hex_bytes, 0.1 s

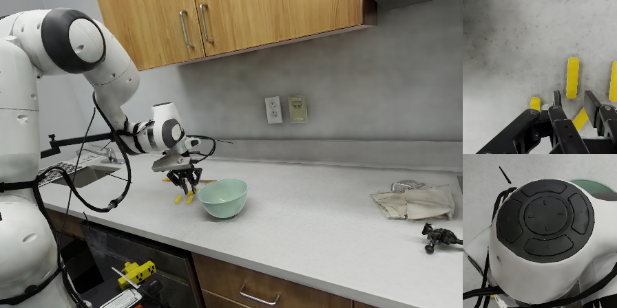R -234 431 929, 3 99 11, -98 1 19, 29. Camera 467, -6 32 95, 99 17 0

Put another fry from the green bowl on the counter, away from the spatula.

84375D74082C7BB86CC04
